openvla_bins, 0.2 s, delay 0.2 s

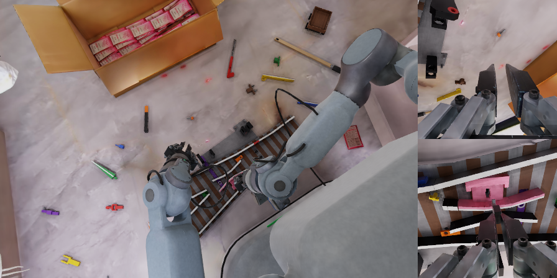R 92 134 1022, -27 11 96, -78 56 -28, 7. L -69 18 912, 7 -34 94, -86 -50 -12, 12. Camera 1089, 0 -25 -97

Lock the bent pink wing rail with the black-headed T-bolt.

129 129 128 128 128 128 0 128 128 128 128 128 128 30
